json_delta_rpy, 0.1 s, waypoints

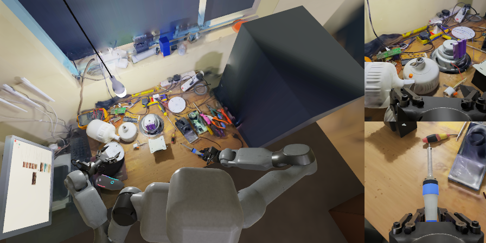R 318 -102 47, 21 47 -85, 91 -42 -1, 25. L 287 453 197, 74 -30 -61, -37 -93 1, 89. Camera 64 10 1311, 36 1 -93, 5 -100 0

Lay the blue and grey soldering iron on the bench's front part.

{"right": {"position": {"x": -11.0, "y": 25.0, "z": -0.7}, "rotation": {"roll": -1.1, "pitch": 0.3, "yaw": 8.5}, "grip": 0.00}}
